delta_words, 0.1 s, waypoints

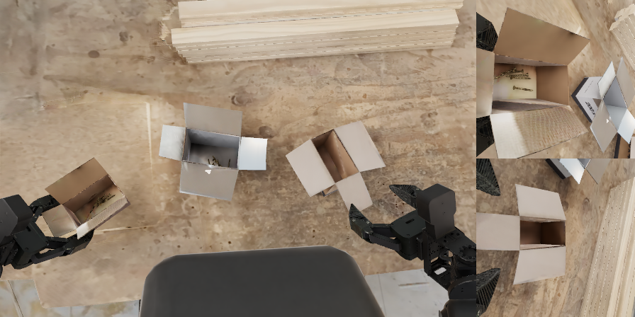R 307 785 158, -30 71 64, 90 0 43, 88. L -270 835 121, 51 73 45, 67 -1 -74, 62. Camera 939, 5 96 28, 100 -6 0

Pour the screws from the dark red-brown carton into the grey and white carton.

R right 0 tipaway 0 close 1 L right 43 up 68 away 78 tipaway 1 cw 16 tipleft 6 close 7
